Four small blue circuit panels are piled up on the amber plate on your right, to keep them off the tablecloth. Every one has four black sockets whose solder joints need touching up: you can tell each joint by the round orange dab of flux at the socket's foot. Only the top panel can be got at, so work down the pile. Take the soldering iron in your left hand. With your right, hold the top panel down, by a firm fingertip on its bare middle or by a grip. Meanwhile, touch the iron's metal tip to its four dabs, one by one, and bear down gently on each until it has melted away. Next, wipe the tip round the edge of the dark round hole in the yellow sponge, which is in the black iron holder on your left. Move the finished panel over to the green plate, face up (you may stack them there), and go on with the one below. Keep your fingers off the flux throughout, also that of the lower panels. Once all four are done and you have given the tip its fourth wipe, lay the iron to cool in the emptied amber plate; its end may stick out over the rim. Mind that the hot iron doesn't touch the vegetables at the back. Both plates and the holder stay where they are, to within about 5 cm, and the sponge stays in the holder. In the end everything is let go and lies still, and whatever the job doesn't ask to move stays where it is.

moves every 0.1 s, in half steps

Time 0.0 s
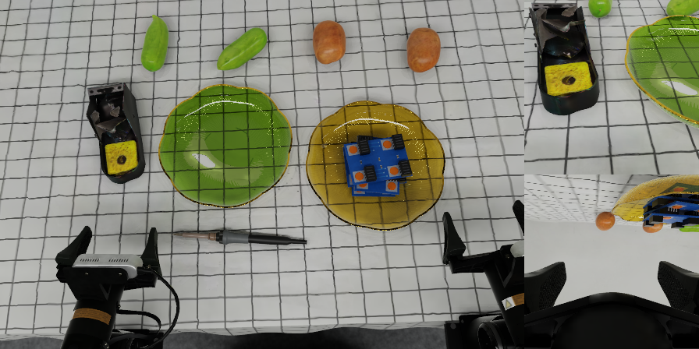C571 R575683297489526596401505487100 L436685292508538592600497493100

L506500498495502497500
L512498498490502490500
L522496495481504482492
L531490493474506474492
L538486493469506471491
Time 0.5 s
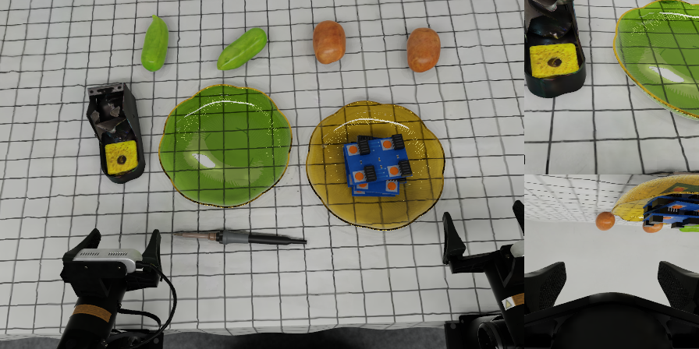C571 R575683297489526596401505487100 L439685291513547587599487492092

L541486493466506471495
L539486494462504474493
L541486493462502474495
L542486492460500476493
L544488491460498478495
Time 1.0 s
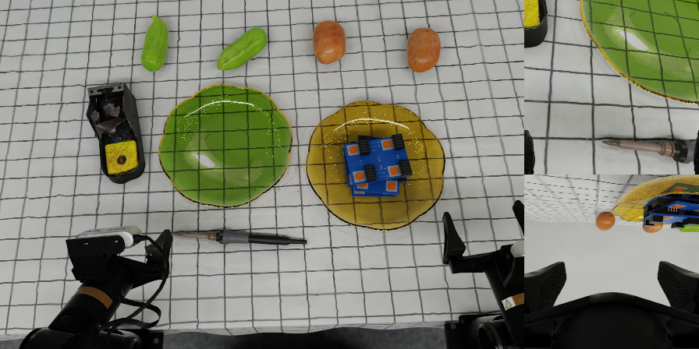C571 R575683297489526596401505487100 L446684289524565572595470496081

L548488490457496481493
L548488490458492485495
L545488492458486493493
L542486495459482494495
L547488491460480498493
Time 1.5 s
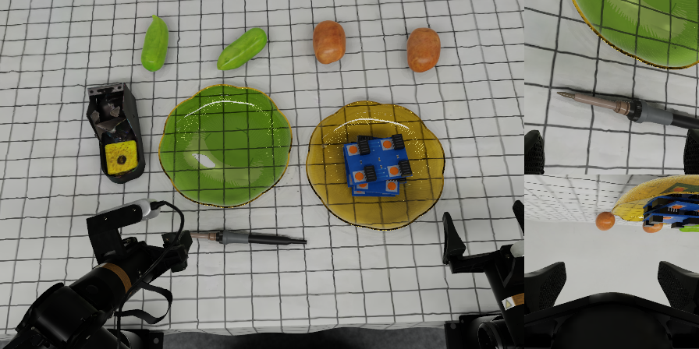C571 R575683297489526596401505487100 L456682286527582551592462512071

L550488488462480500495
L538492490473486501500
L529492492480486503495
L527494492482488507495
L527492492484488505500
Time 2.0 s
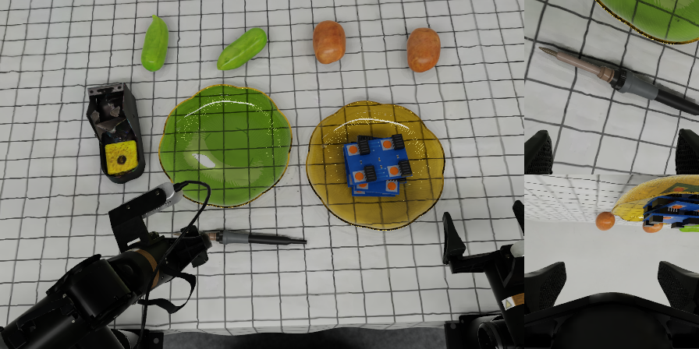C571 R575683297489526596401505487100 L463681284522590537590467528063

L523492494487488506500
L519494495491492505500
L517494496492492506500
L516496497494494505500
L517494496494494505500
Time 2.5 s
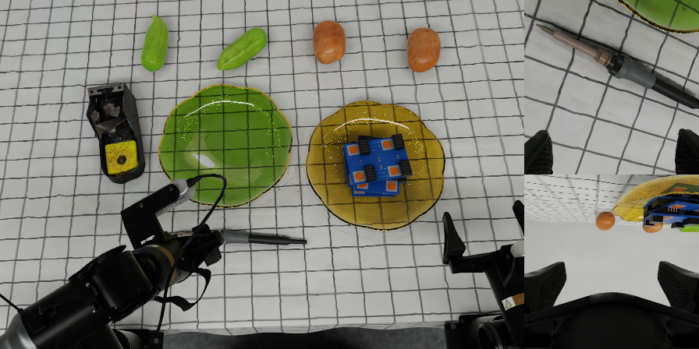C571 R575683297489526596401505487100 L467680282517593532589471536063

L517494496494494505500
L513496497497496505500
L507496499
L502496503
L502496503
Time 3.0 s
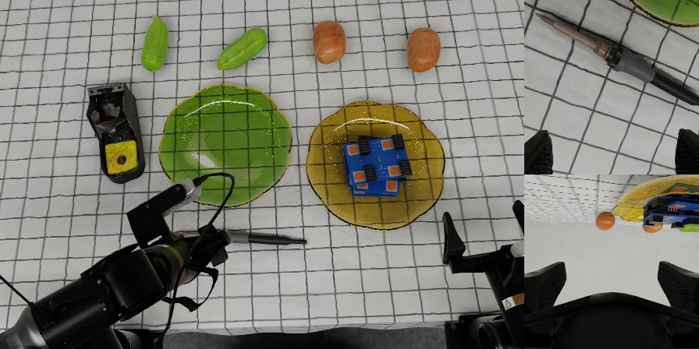C571 R575683297489526596401505487100 L468680282515594530588474538063

L502498503
L502498503
L502498503
hold
hold
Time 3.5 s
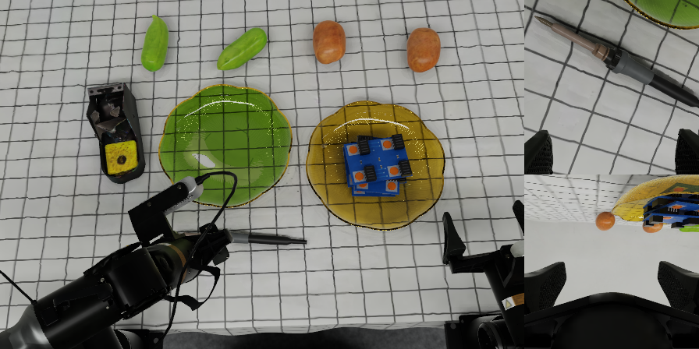C571 R575683297489526596401505487100 L469679282514594530589474538063

hold
hold
L501504502496492498480
L502510506493486498480
L506518511489474496489
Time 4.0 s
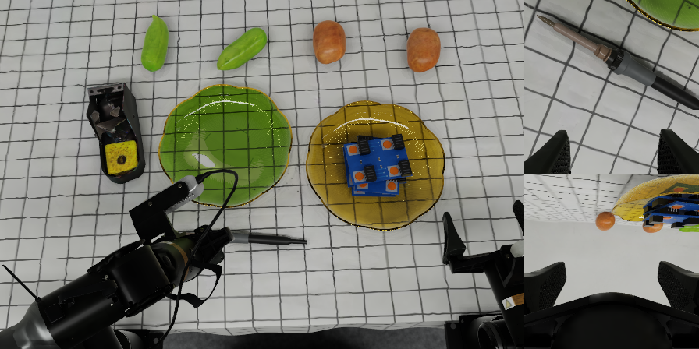C571 R575683297489526596401505487100 L469680282512595529588476542044

L508524514484466493500
L512526516483462491500
L517526517481460489500
L517526517481460489500
L518524519483458488500
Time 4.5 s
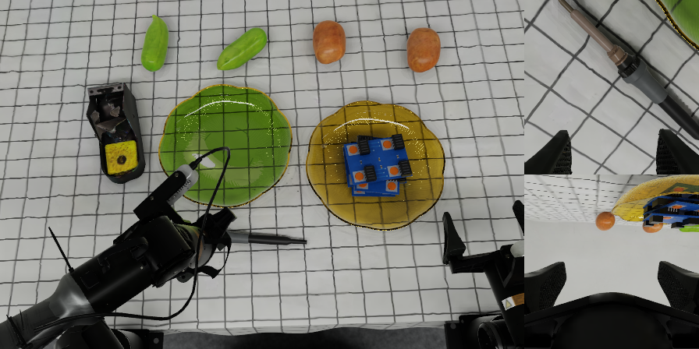C571 R575683297489526596401505487100 L470686286507598519573482565043

L518526519483458488500
L518526519483458488500
L516526520483458488500
L516526520484458490500
L515526519484458490500
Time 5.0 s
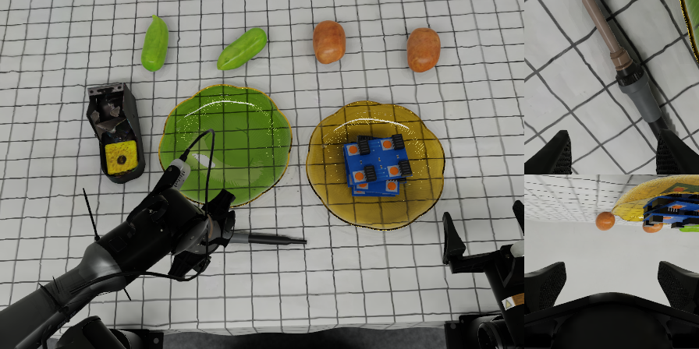C571 R575683297489526596401505487100 L472692289507599509552489585043

L516526520484458490500
L516526520481458489500
L516526520481458489500
L515530519484458490500
L515536519484460490500
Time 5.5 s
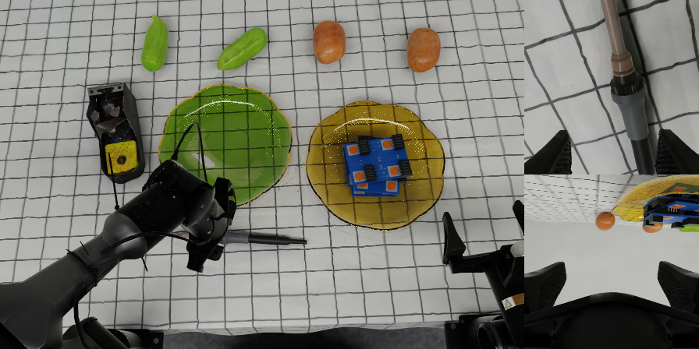C571 R575683297489526596401505487100 L474698292509600499527499596043

L512546516490470490500
L510548512494480492500
L506548508498486494500
L500536500498490497500
L499532498499494498500
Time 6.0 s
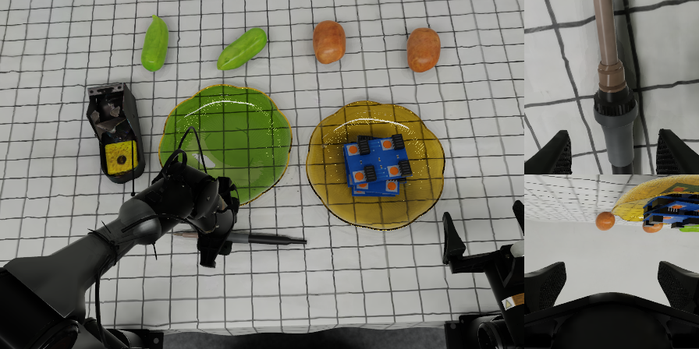C571 R575683297489526596401505487100 L476706294512599496517502599043

L498528497
L498528497
L499526496
L499520496
L499518496
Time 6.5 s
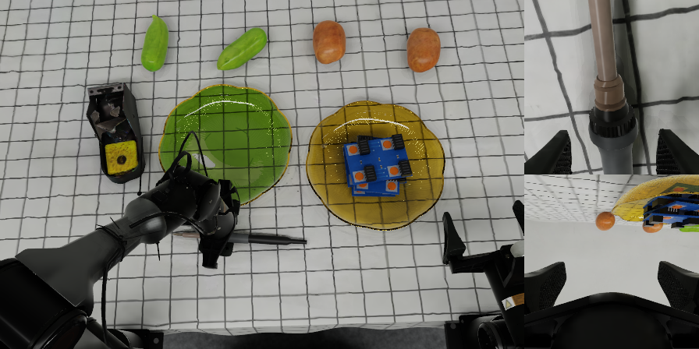C571 R575683297489526596401505487100 L475710295512599497515501599043

L498520494
L498522494
L498518494
L496512495
L496508495
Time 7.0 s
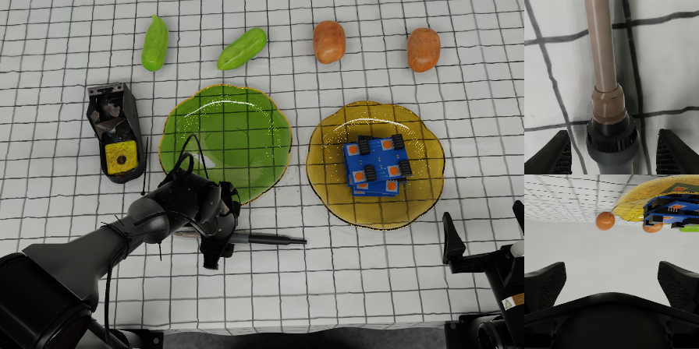C571 R575683297489526596401505487100 L475713295512599497515501599043

L498508494
L498506494
L498506494
L498504497
hold
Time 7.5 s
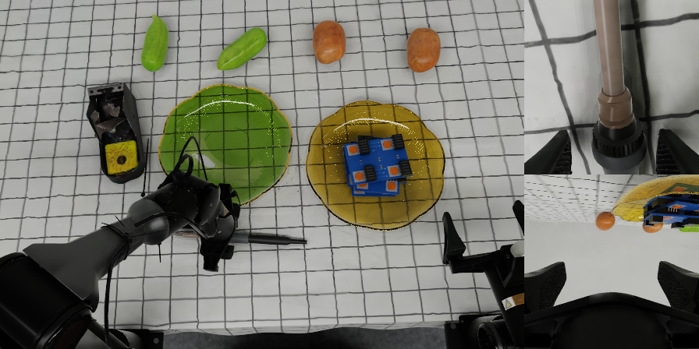C571 R575683297489526596401505487100 L475713294512599496515502599043

hold
hold
L498500501500498500460
L500500500500498500460
L500500500500500500472
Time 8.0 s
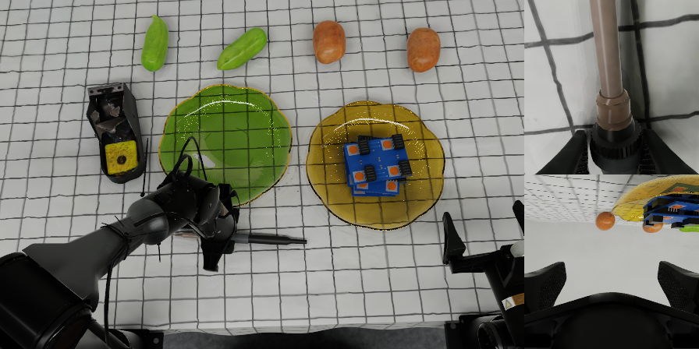C571 R575683297489526596401505487100 L475713294512599496515502599026

L500500500500500500476
L499500498500500500476
L499500498500500500476
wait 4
L500486497500504500490
L500474497500510500490
L503460495500524500490
L505450493500538500490
L510446497502548499490
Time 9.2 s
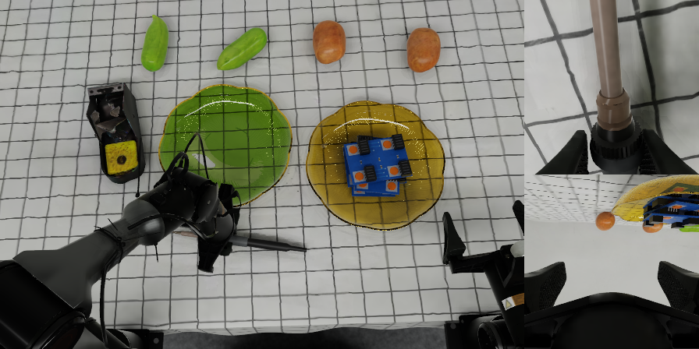C571 R575683297489526596401505487100 L475709292512599493526503597026

L510448497502552499490
L512454496503554498490
L513458494504554499490
L515466493504554499490
L515474493503554500490
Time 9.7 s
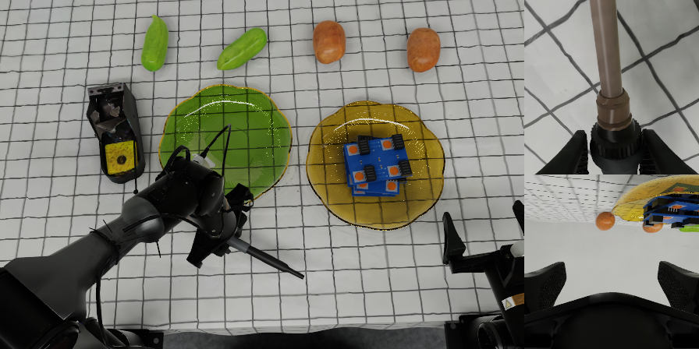C571 R575683297489526596401505487100 L477703291510599489557503582026

L518480493503554500490
L518484493503554500490
L518490493502554499490
L518492493502554499490
L518492493503554500490
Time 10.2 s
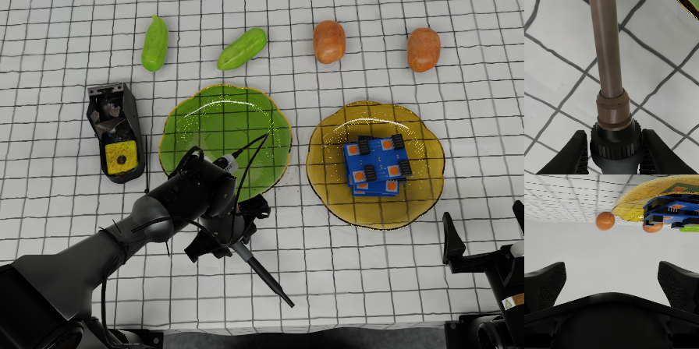C571 R575683297489526596401505487100 L480702288508599486581502558026

L519492495503554500490
L520492497501554502490
L520492497501554502490
L522492495501554502490
L522492495502554499490
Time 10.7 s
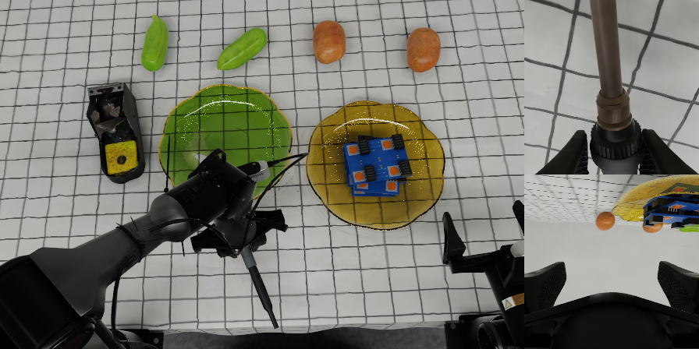C571 R575683297489526596401505487100 L483701287503599484596501526026

L522492495502552499490
L523492497503552500490
L523492497501554502490
L523492497501554502490
L524492498501554502490
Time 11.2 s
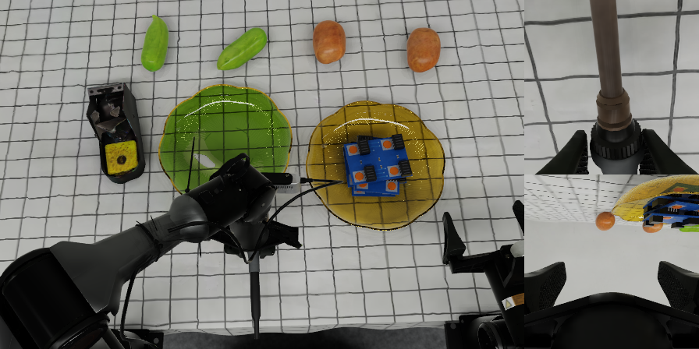C571 R575683297489526596401505487100 L487701285498599484600501492026

L526492497503554500490
L527492499502554499490
L526492500502552499490
L526492500503552498490
L527492499506552498490
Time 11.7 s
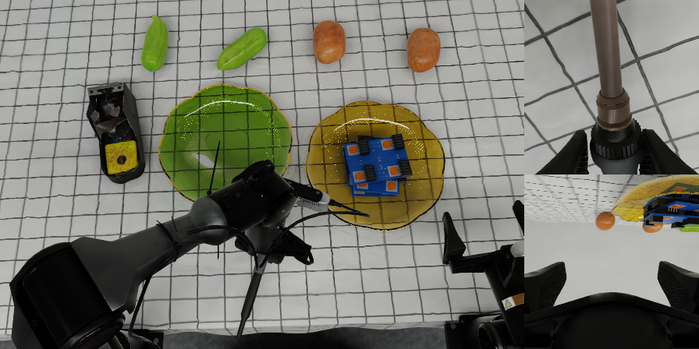C571 R575683297489526596401505487100 L492701284494599486591499459026

L527492499506554498490
L528492500506554498490
L530492502505554496490
L531492503505552496490
L531494503504552499490
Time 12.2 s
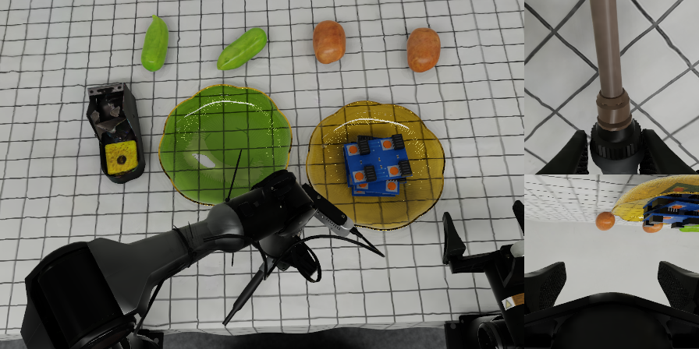C571 R575683297489526596401505487100 L497702284492599490571498430026

L531498503504554499490
L531504503504554502490
L531510503502554503490
L532516502501552504490
L532520502499552506490
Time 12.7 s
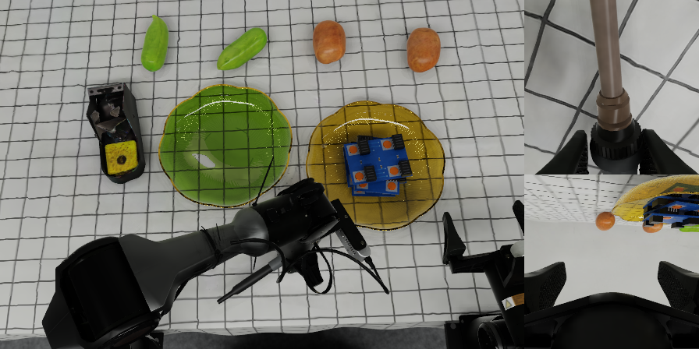C571 R575683297489526596401505487100 L502705284488599493543499410026

L531522503501550504490
L528520503501544504490
L524514504501532502490
L524510504502526499490
L522508505503524498490
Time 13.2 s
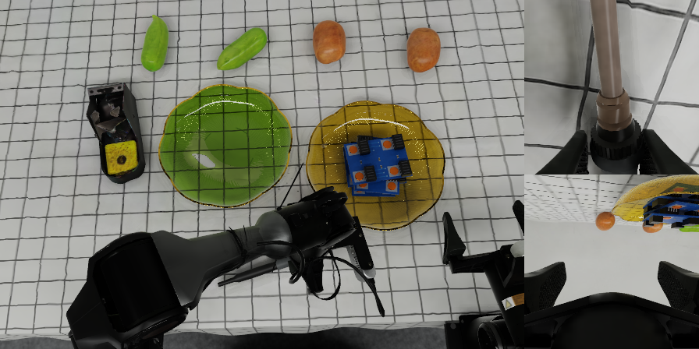C571 R575683297489526596401505487100 L504710283483598494521498402026

L525508506505522496490
L522508505505516496490
L519508508505512496490
L516508507503508498490
L515504506503506498490
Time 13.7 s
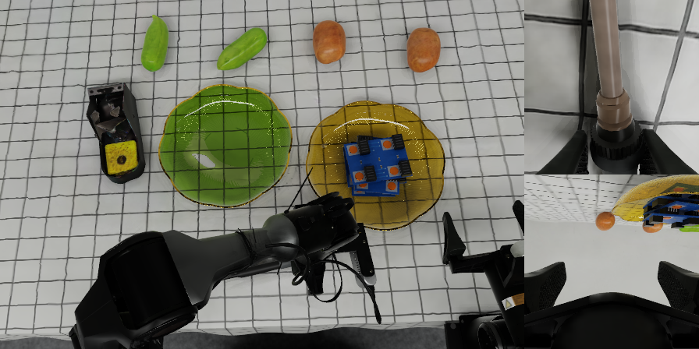C571 R575683297489526596401505487100 L506713284483598495514498401026

L512500506503504498490
L514496504503504495490
L514496504502504496490
L511496504
L511496504
L511496504
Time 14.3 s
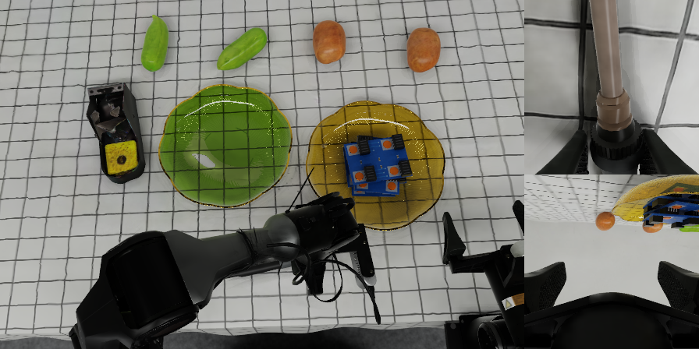C571 R575683297489526596401505487100 L506713284483598496513498401026

L508496504
L504496502
hold
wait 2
L499500498501500502516
L499500498501500502516
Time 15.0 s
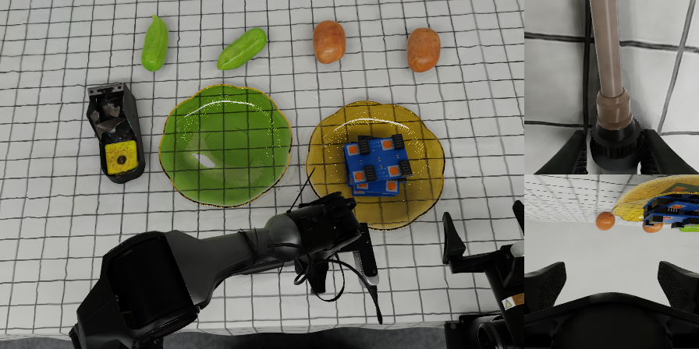C571 R575683297489526596401505487100 L507713284484599497511499401033

L499500498500500500513
hold
hold
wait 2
L498496501505500493500
L498492501508502488500
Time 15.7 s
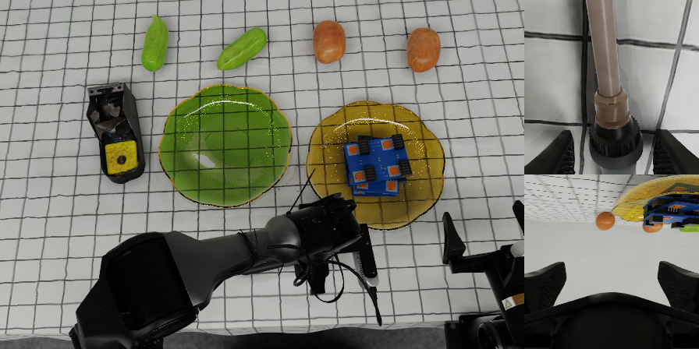C571 R575683297489526596401505487100 L507713284485599498511499401040

L501486502517504476500
L505482503522506470500
L507480502524508463500
L507480502526510459500
L508482504525510457500
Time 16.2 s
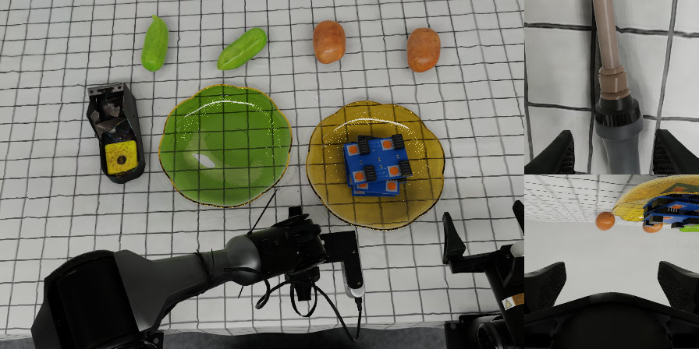C571 R575683297489526596401505487100 L507709284506599512507512401040

L510482502523510456500
L510484502522510454500
L511484501519510454500
L511486501518508452500
L510486502517508451500
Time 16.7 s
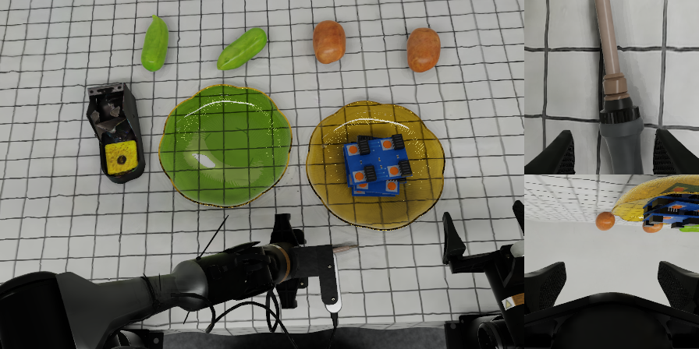C571 R575683297489526596401505487100 L507707284536590524505523403040

L510488502514506450500
L508488504511506450500
L509490505506504449500
L510492502502504448500
L510496500496502447500
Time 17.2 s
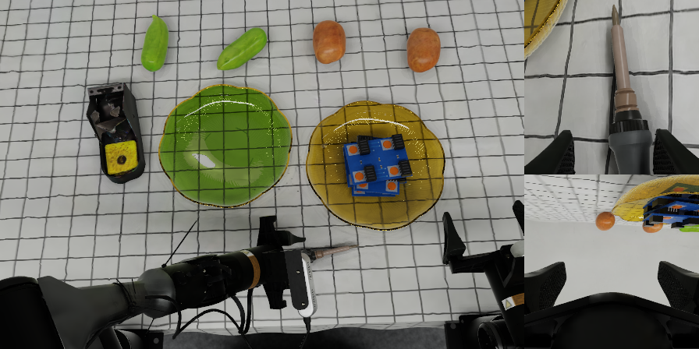C571 R575683297489526596401505487100 L508707285564572527510527404040

L507502497489502448500
L506506498482498453500
L506506495478498453500
L506506495480496462500
L505506496483496470500
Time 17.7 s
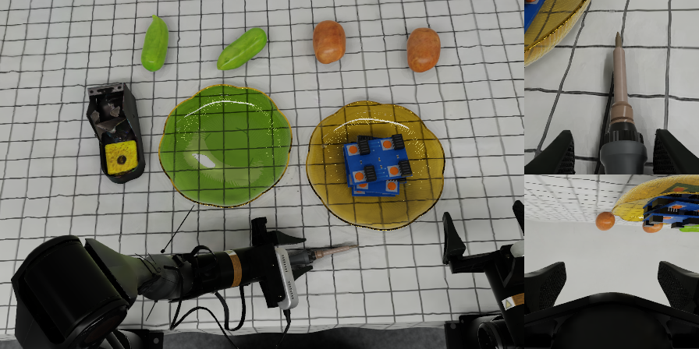C571 R575683297489526596401505487100 L509709285582553522518512402040

L505510496489498483500
L503514498493498491500
L503516498496500495500
L502514499
L500508500
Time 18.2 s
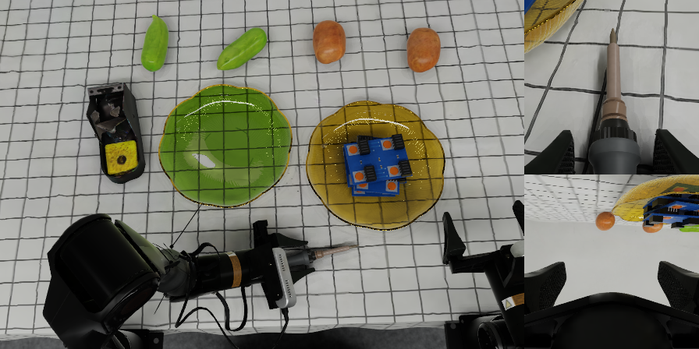C571 R575683297489526596401505487100 L510712284584550520518508402040

hold
hold
hold
hold
hold
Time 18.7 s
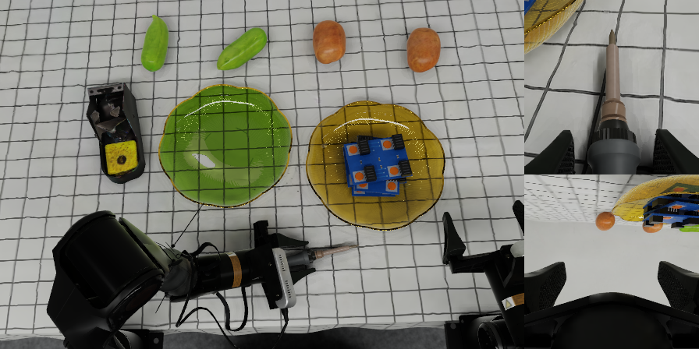C571 R575683297489526596401505487100 L511712284585549520518508402040

hold
hold
hold
hold
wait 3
L500500500500500500460
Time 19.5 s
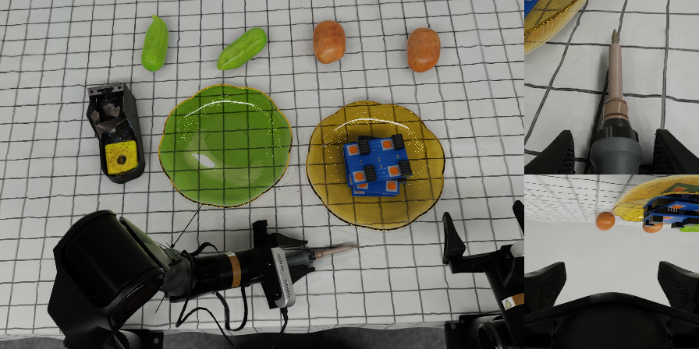C571 R575683297489526596401505487100 L510712285585549520519507402033

L500500500500500500460
L500500500500500500475
L502500499500500500476
L502500499500500500476
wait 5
R500498500495502507500 L500480500
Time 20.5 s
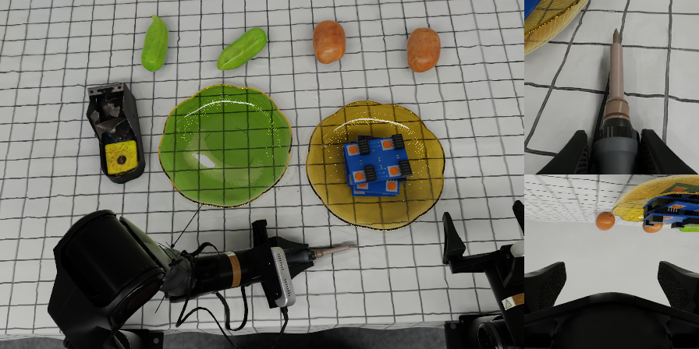C571 R575683297489526596401505487100 L510712285585549521520508402026

R497496500489502512500 L500460500
R497492500481506521500 L501432502508498501490
R494488499476508527500 L504416499518498501490
R496490501479506522500 L506432498518498501490
R496492501479508522500 L510430502517494502490
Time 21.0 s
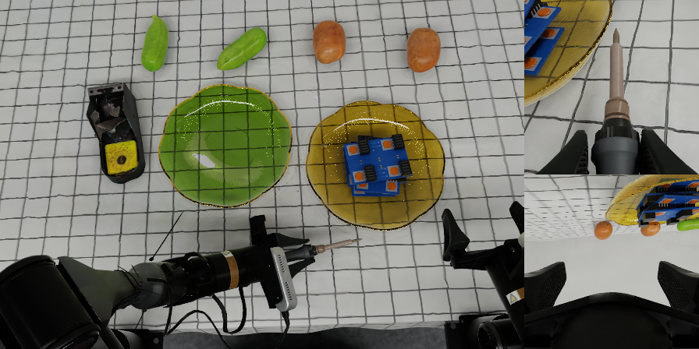C571 R574682297488536593401491491100 L510700285584548526521515403026

R495492504479508522500 L513420507518492501490
R495490504478510523500 L516408510520490499490
R494490505476510524500 L522402515512486498490
R494492505475510523500 L528402516503484500490
R494492505475510523500 L530404515496484501490
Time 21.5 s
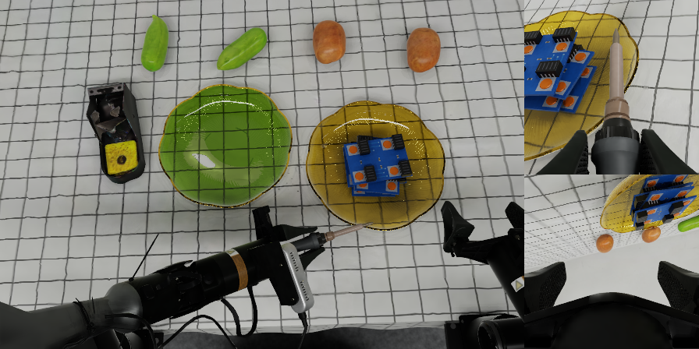C571 R573680297487548587403476499100 L514684287580547536528523407026

R491492507473512524500 L535408518484484505490
R490492510471516528500 L539410520475482507490
R492494509476512522500 L531430516478486505490
R490494510475514523500 L529442517474488506490
R487494513470516524500 L533452522469490507490
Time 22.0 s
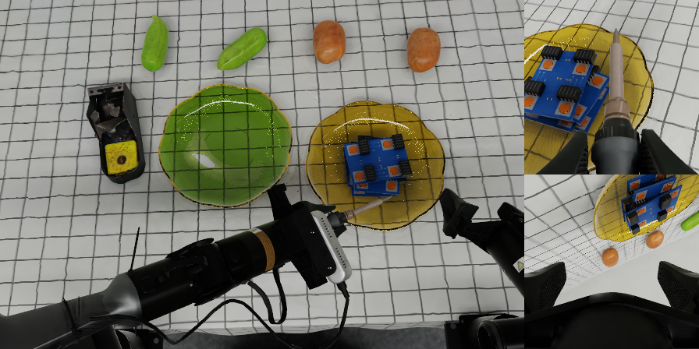C571 R571678299485560578409460513100 L520672291573557537538512408026

R485494517467518526500 L534460524469494507490
R487494518464520526500 L529470520471496505490
R485496520464520526500 L517480512484498503490
R483498521463522527500 L509486505493500501490
R482500522463524527500 L504486502
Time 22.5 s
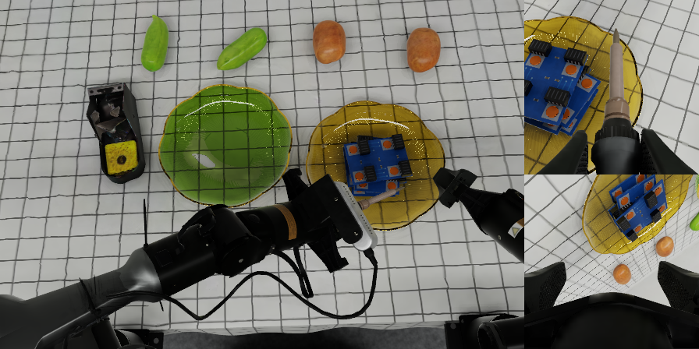C571 R568677304482574564421450535100 L524669293570564530540499409026

R483502524463524527500 L504486505
R482504525462524526500 L505484503
R480506526462524526500 L505484503
R480508526460526524500 L502486503
R480510526462526523500 L501492502
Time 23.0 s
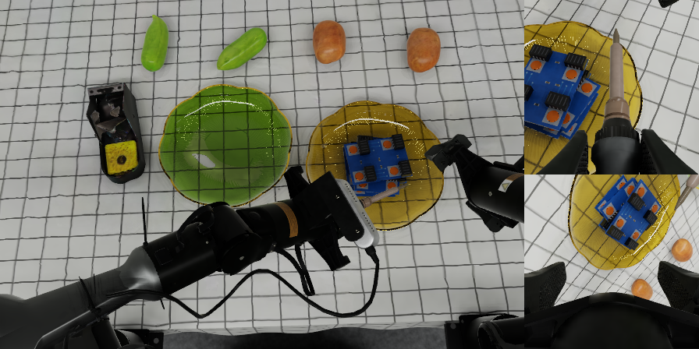C571 R564678309477585547438450560100 L525667294571564530540499408026

R478512527461526521500
R478514527461528521500
R478516527459528520500
R477516526459528520500
R478520527458528518500
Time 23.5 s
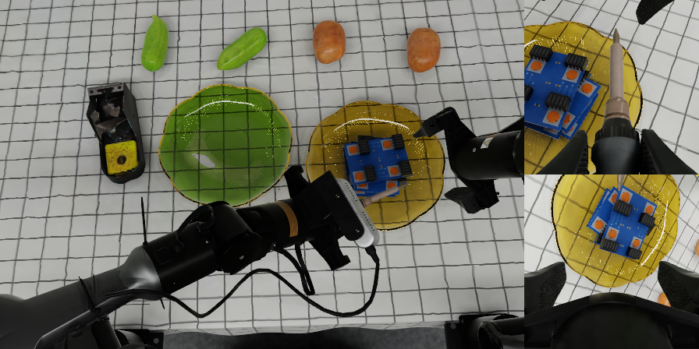C571 R559681316473592528457463582100 L525667294571564530540499408026

R477522526460528517500
R477526526458528515500
R479524525460528514500
R486518514469520509500
R488516510473516508500
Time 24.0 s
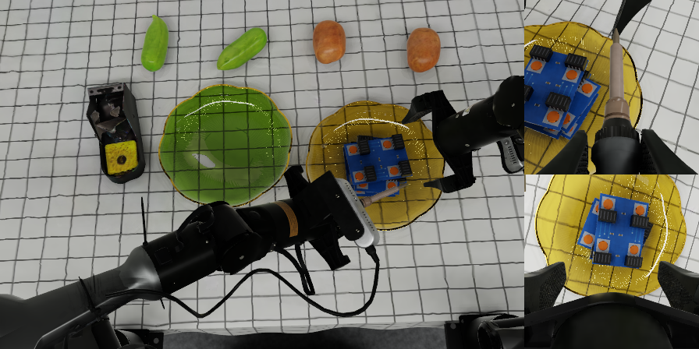C571 R555686322468594511475480595100 L525667294571564530540499408026

R491514507477514506500
R491514507478514508500
R491514507479514506500
R493510503484510505500
R495510504485508504500
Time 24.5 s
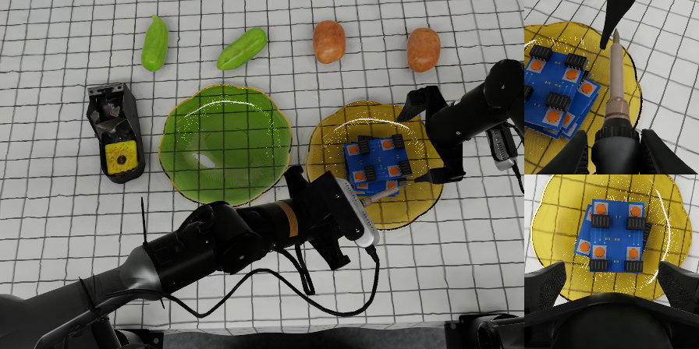C571 R553689324465594503483490598100 L525667294571564530540499408026

R494510502483508504500
R494510505483510504500
R496506501487508503500
R498504497491504502500
R499500496494502502500
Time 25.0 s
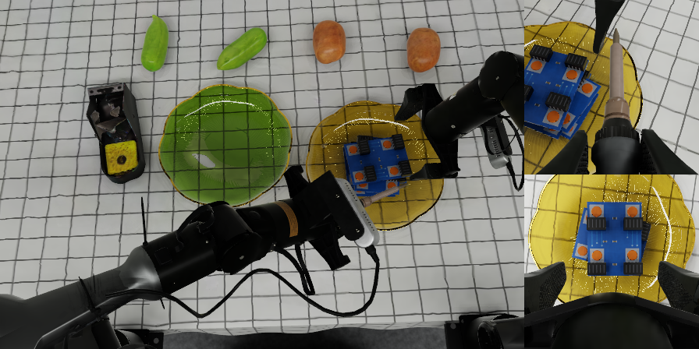C571 R553690325464593499487496599100 L525667294571564530540499408026

R499500496
R499500496
R501500494
hold
hold
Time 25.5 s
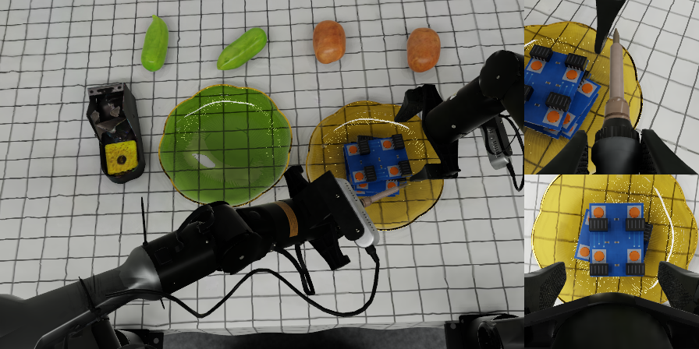C571 R553690325464593497488498599100 L525667294571564530540499408026

hold
hold
hold
R501518507497498500500
R503536513496496501500
R504550515496496501500 L499504508496498508490
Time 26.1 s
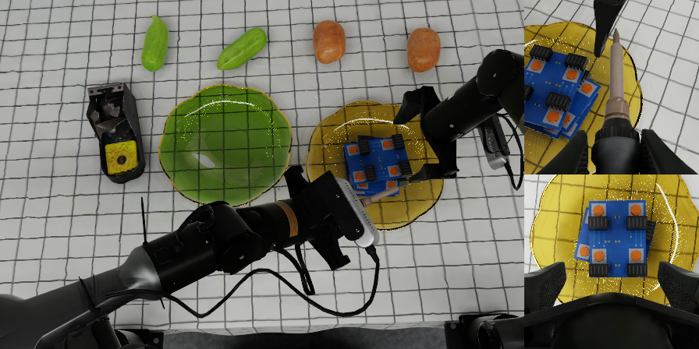C571 R553694325463593494487502599100 L525667294571564530540499409026

R504554515497496500500 L499510518493496513490
R503548513 L501520533487494526490
R502544509 L498534542482494535490
R500530503503498500492 L496542547480492542490
R500518500503498500492 L495544548478492543490
